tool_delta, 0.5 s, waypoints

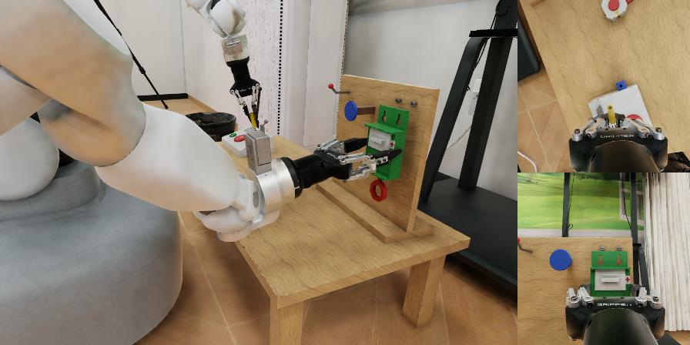R 217 168 566, 92 -21 33, 34 0 -94, 70. L -18 230 1046, 24 97 7, -97 24 -7, 13. Camera 559, 0 36 93, 100 0 0

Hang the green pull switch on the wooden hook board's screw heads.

R528504515500500500485 L500500500500500500487
